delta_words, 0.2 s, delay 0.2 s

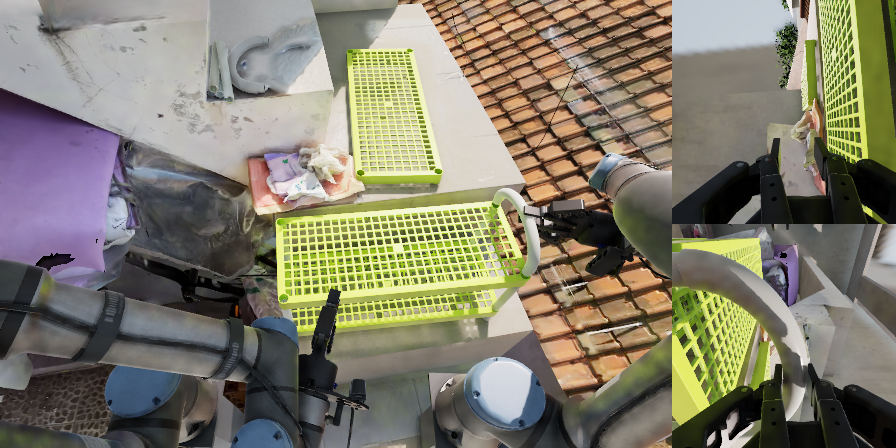R 402 669 487, -97 -2 24, 2 -100 -2, 24. L -5 683 302, 24 -6 97, -3 100 7, 34. Camera 1019, 0 82 57, 100 0 0

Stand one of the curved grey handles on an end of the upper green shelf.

R right 2 down 5 tipaway 0 close 24 L right 0 tipaway 0 open 1
